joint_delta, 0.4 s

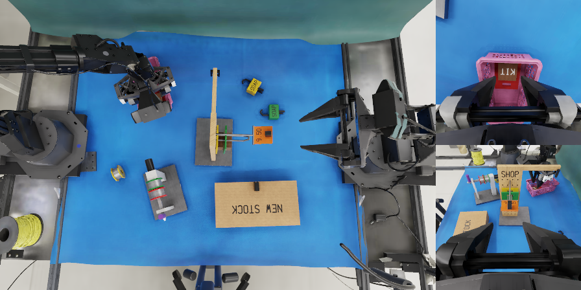R joints 2 -58 62 2 18 -2, -3 -202 255, -1 91 -41, 100 1 1, 50. L joints 27 4 32 -3 50 96, 141 175 60, -3 0 -100, -37 93 1, 43. Camera -132 -15 771, 19 0 -98, 2 -100 1

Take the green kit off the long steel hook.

R496585556516339478499 L493441471484577484499
